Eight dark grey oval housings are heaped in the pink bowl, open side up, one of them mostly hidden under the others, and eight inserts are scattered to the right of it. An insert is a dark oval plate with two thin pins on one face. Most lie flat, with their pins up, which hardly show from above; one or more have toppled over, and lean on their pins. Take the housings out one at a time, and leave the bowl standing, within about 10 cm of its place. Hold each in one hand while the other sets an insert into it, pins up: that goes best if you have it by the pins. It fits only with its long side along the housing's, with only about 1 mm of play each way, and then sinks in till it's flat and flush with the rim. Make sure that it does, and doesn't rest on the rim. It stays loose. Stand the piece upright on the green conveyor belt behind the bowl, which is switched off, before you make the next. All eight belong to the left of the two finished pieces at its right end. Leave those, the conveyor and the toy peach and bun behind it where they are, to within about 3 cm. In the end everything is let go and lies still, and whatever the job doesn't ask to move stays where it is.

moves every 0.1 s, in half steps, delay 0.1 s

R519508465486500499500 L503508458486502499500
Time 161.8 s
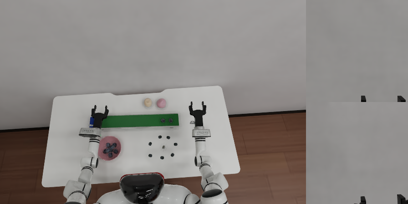C566 R560776373497490599600500503060e565744251 L415786369504507600600500496060e414742244

R538518431472500500500 L507518416470504496500
R560524396458502501460 L502526376452506498473e437494330
R561524385448500498460 L505526356442510501473
R560526378440500499466 L513528342433522515482e397436383
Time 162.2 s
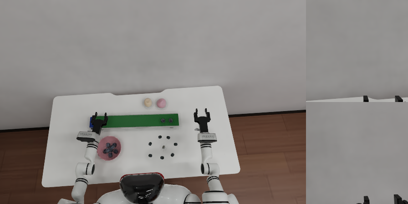C566 R569781357498514599600500502029e573741232 L416790353508531595600498493037e405740229

R560526378436500499486 L513530339428530526500
R548524379434500499495 L508526350433538531500
R536526380434502501500 L507524364440540527500
R495530385432506503500 L504524368444542522500
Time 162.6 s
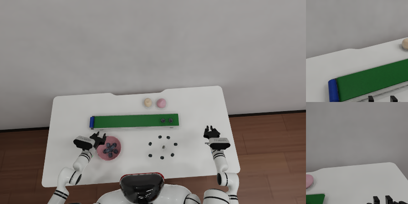C566 R578789330498564577600502500015e580733217 L419797319519576562593505464034e382720222

R463532391431506505500 L504522370448542518500e420376568
R420526419433508505500 L499518388461532513500
R400522442436506501500e497554662 L499514408473524508500
R376516464440506501500 L502508448486512503500
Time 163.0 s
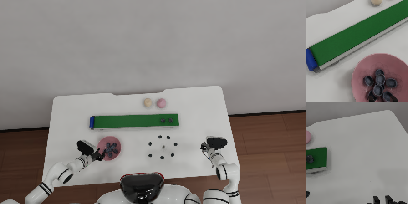C566 R563795313500592539599504490015e578736235 L420801298524590536583500445034e372705230

R370514472440506503500 L499502484494502502500
R371516478448504502500
R371516478452504500500
R374518474468500499500e426488592
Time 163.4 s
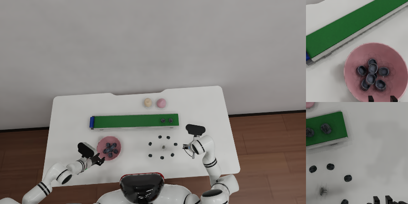C566 R541799308500600507599501484015e568741261 L420801297523591535583500444034e371703230

R374518476484498501500e439490557
R395518478494496500500
R411514483
R453508490e481496513
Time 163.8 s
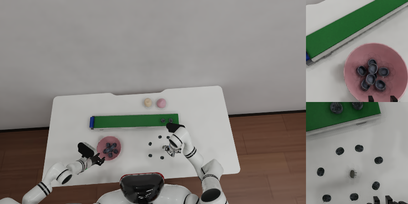C566 R520802304500600500599500484015e557739272 L420801297523591535583500445034e371703230

R482502495e503494510
R506500502
hold
hold
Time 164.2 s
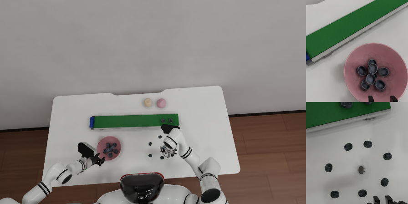C566 R518802304500600500599500485015e556739273 L420801297523591535583500445034e372704233

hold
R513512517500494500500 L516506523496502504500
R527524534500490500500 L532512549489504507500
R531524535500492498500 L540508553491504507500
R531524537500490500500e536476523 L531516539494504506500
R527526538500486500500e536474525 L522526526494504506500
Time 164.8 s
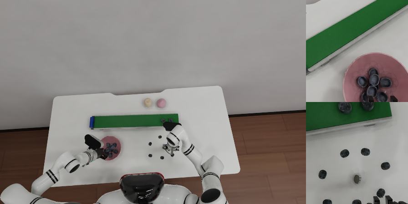C566 R522807310499600499600501493015e559737275 L426803306520594529582501443034e375708245

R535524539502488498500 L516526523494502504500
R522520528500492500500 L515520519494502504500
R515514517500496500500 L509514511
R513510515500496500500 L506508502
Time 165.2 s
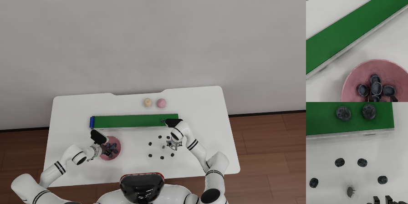C566 R527811316500600500600500500015e563734278 L428806310518595526582500442034e378711252

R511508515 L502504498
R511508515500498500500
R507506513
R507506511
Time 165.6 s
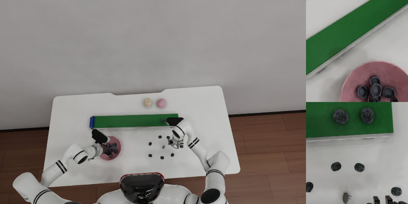C566 R529813318500600500600500503015e564733279 L429807310518595525582500442034e379711253

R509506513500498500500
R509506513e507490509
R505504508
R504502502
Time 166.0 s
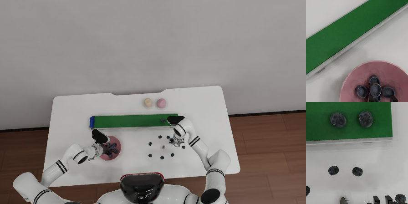C566 R531814321500600500600500504015e565732280 L429807310518595525582500442034e379712253

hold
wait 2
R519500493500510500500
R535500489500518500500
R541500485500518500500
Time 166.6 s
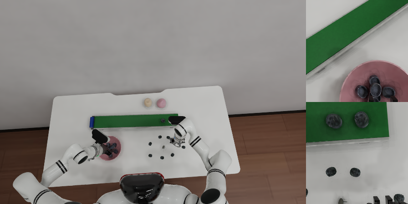C566 R534814319500600500600500498015e567732279 L429807310517595525582500442034e379712253

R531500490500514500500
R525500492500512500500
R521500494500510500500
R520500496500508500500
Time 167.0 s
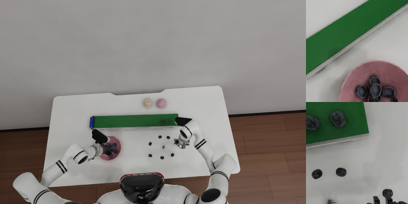C566 R539814317500600500599500489015e570733276 L429807310517595525582500442034e379712253

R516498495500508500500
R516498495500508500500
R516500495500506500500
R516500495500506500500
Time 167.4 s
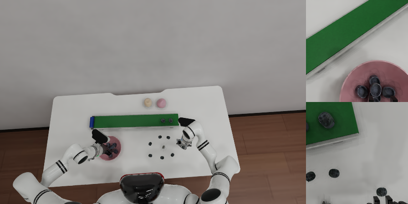C566 R542814316500600500599500484015e572733274 L429807310517595525582500442034e379712253

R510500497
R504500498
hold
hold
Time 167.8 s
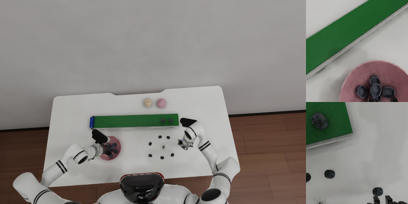C566 R543814316500600500599500483015e573734273 L429807310517595525582500442034e380711255

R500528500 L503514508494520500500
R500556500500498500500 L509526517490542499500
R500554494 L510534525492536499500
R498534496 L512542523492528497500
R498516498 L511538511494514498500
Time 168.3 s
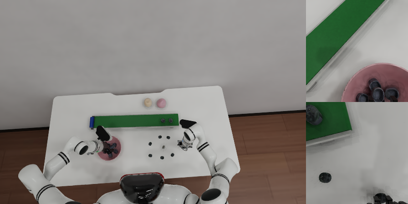C566 R543823317500600500599500483015e571735272 L430814313523597513562496421034e383711261

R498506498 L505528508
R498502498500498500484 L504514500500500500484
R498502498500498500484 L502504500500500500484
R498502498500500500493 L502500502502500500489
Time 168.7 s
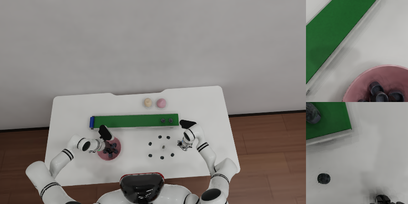C566 R543823316500600500599500484001e571735272 L431818314523597512562495422024e386714263

L504498502502500498494
L504498500500500498494
L502500500500500500494
L500500502500500500504
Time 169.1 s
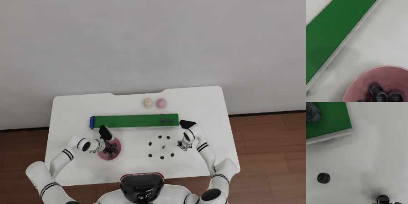C566 R543824316500600500599500484001e571735272 L431818314523596513562495422024e386714263

hold
hold
hold
hold
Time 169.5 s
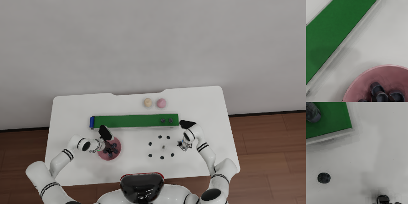C566 R543824316500600500599500484001e571735272 L431818314523596513562495421024e385712263

R500480500 L498460496
R500460500 L497420492
R486448499500504500500 L518404481504502502500
R470444498502510500500 L541410465504504502500
R452460496500528502500 L575448444504510502500
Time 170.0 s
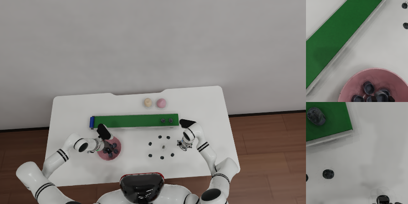C566 R540815315500600500598500479001e570735273 L436801309524596513562495422024e382707263

R446480492498544504500 L587484437504510504500
R449490490498550504500 L602510424502512502500
R453492490498550502500 L604516426504512502500
R454492492498548502500 L581554442504510502500
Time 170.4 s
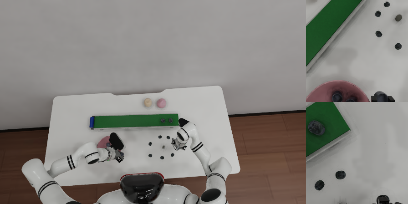C566 R531812313498600499584501446001e564737274 L454801296521597514560499420024e386712265

R454492492496548504500e473502510 L562588457502510500500
R458492493496550502500e479498510 L526598476
R462494493496548502500 L509590491
R463494491496548502500 L498562500
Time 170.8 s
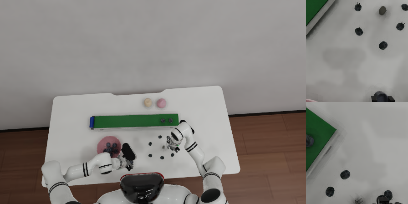C566 R522811312496600498559500419001e558738274 L462818291522596515556500417024e394723264

R465494491494550502500 L496538498
R462494493494550502500e483496511 L500516500500500500514
R464494493494550502500e489492513 L498506500500500500507
R468494495496546500500 L500498500511500483500
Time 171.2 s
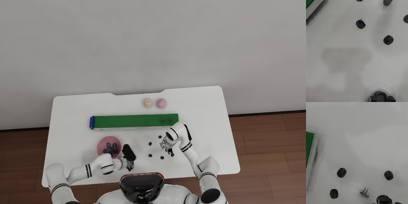C566 R515810310493600496524497403001e552738275 L461823291522597514556499417032e394726259

R468496493496548500500 L500496500523500468500
R463494491494548502500 L489500493527498464500
R463494491492550501500e487492513 L491500493527498462500
R463494491492550499500e493488517 L491504493525498460500
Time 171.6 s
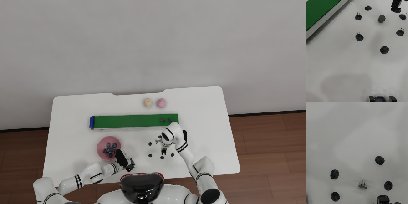C566 R506808308491599494482492402001e547738275 L464821292549581533556500417031e386725244

R466494495494546498500 L486506497525498462500
R464494493494548500500 L488506497525498462500
R459494489492550501500 L492504495527500460500
R459494489492550499500e481492511 L496506494518500473500
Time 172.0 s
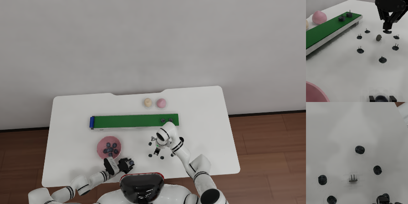C566 R500808307489599493451489413001e543737276 L462822292567559546557500418031e385726237

R457492491492548499500e485488517 L498506494509500487500
R454492492492546497500 L502502498504502494487
R450492492492548497500 L500502496502502498487e509510485
R437490487494532500500 L502494496500500500491e502504478
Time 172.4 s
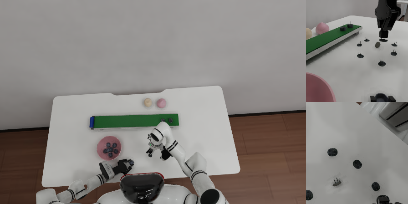C566 R489806305488599491421485441001e538735279 L462822292570553548556500417023e388729236

R433490485498516500500 L500490498500500500495
R429494482 L498466498500500500495
R431498480 L494446500500500502495
R442504477 L496450500500500500505
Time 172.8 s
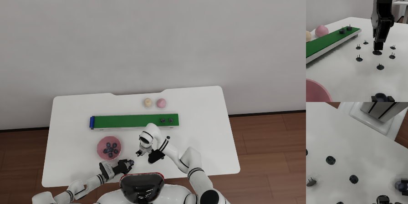C566 R476805301487599491418484445001e533730283 L463816292570553548556500417023e386727233

R448508476 L494468500
R464510479 L494488498e493492485
R473508486 L496496500e499500486
R489506493 L496502498
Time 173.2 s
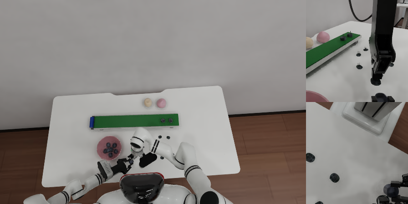C566 R468807297487599491418484444001e528726286 L462812292570553548556500417023e383724231

hold
hold
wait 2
R491502485498504500500
R482506471498508500500
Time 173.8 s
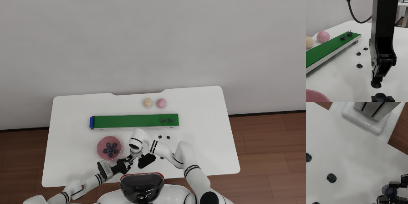C566 R467807295487599491417484446001e527725286 L462812291570553548556500417023e383724230

R480508474
R481508484e485480511
R490508495e489480513
R500510504
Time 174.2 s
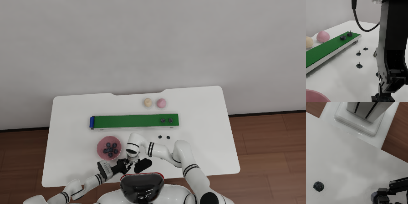C566 R463809291486599490417483447001e525723287 L462812291570553548556500417023e383724230

R504508506
R502506502
R502504502e499480514
R504502502e501476518
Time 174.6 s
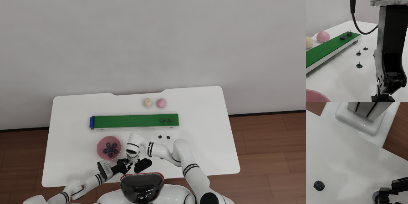C566 R463810291486599490416483448001e525721288 L462812291570553547556500417023e383724230

R507500509
R506500506
hold
Re497482512
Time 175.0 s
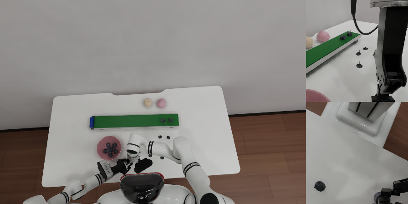C566 R464810292487599491416484447001e526718291 L462812291570553547556500417023e383724230

R500500502498500500514e497478514
R500500504500498500509
R500498502500500500506
R500496498
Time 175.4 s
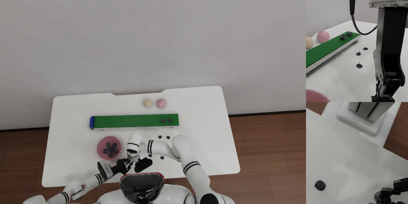C566 R464810292487599491417484447009e525716292 L462812291570553547556500417023e383724230

R498484498e497472516
R498472502e498464522
R505470514
R512476521
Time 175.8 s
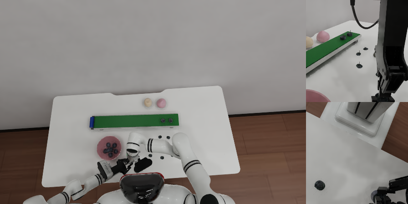C566 R464806292487599490417484447009e526713294 L462812291570553547556500417023e383724230

R513486519
R507492515
R505496512e501478510
R507496515e499476512
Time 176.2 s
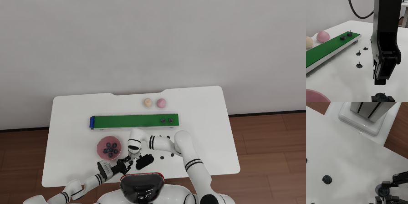C566 R466804295487599490417483447009e528711296 L462812291570553548556500417023e383724230

R509496519
R505498514
R501498508
R500498504
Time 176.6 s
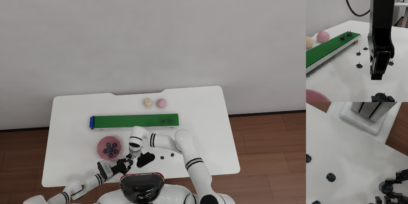C566 R467804297487599490417484447009e528709297 L462812291570553548556500417023e383724230

hold
hold
R537492483500504498505 L515486537500496500500
R575486464500506498505 L530472573500494502500
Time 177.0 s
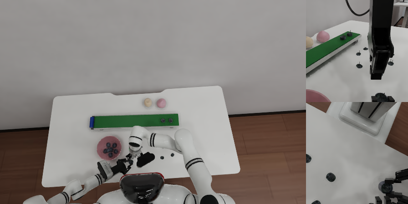C566 R471802295487599491415484449011e534709298 L463811296569554549558500419023e384725233

R612510479501528490500 L546464604500486502500
R626534508501556484500 L549468610496480504500
R633546523503570482500 L553480615496476504500
R633546523505576482500 L553488617498474504500
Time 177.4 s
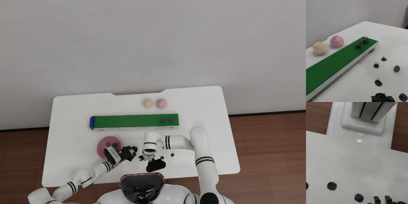C566 R492807296493600496402492482013e548710299 L470806316560557556568500427023e389729239

R615540517505556486500 L553498613496474502500
R595534514503536490500 L553500615498474502500
R552520506500518496500 L553502617498474502500
R518508499 L555502613498476500500
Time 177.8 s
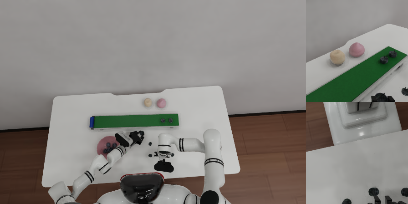C566 R511814300500600500401500512013e559713297 L480806340548559565581500441023e406738249

R498500496 L555502613500486500500
L555504611500494500500
L540520579
L525538542
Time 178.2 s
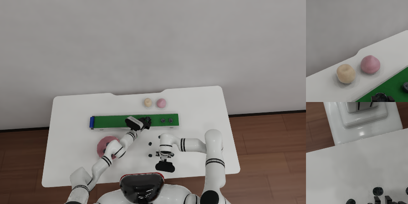C566 R510814300499600500401499512013e561713297 L489808362543558569585500447023e424738263

L507540513
L504524502
L506510498500500500514
L502506498500500500514
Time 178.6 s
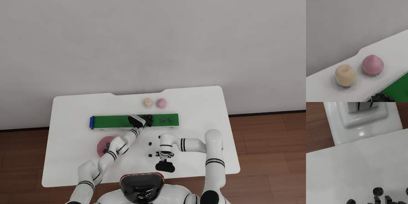C566 R510814300499600500401500512013e561713297 L490813363543559569585500448026e429736267

L502500498500500500511
hold
hold
hold
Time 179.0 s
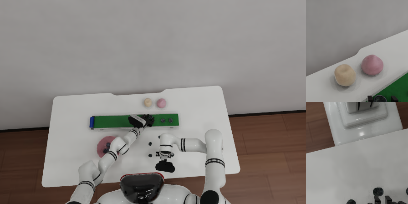C566 R510814300500600500401500512013e561713297 L490812363543558569585499448036e429736266

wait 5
L495476492
L489454481
L455446462498502504500
L426454442491502509500
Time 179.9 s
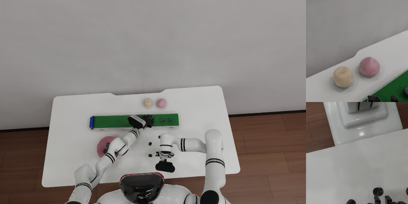C566 R510814300500600500401500512013e561713297 L488805358543559568584500446036e420737263

L401476428483504517500
L396490421478508518500e384448497
L388498419476510522500e389428509
L386498419474512524500
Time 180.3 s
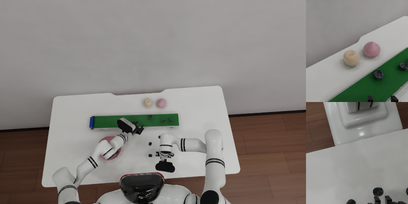C566 R510814300500600500401500512013e561713297 L468803342538574556582502442036e400729260

L390494421472512524500
L390492423472512524500
L390492421472514524500
L390494421472512522500
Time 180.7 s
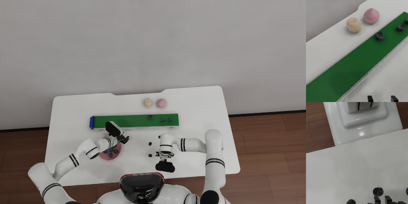C566 R510814300500600500401500512013e561713297 L445802323528590533574502433036e384711262

L390502423474510520500
L392512421474510518500
L409524433481506513500
L424532448489500507500
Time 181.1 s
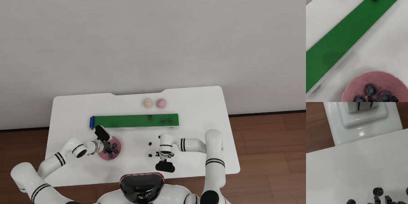C566 R510814300500600500401500512013e561713297 L428804310521596519569499428036e378702260

L458520471494498504500
L483506491
L500498504e498506494
L498498504e498506494
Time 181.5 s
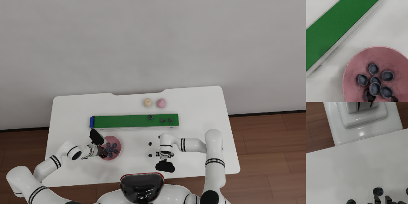C566 R510814300500600500401500512013e561713297 L423807306519597516569498428036e376701257

hold
hold
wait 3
R500528500500496500500 L509522509502500498500
R498558502500490500500 L519544518
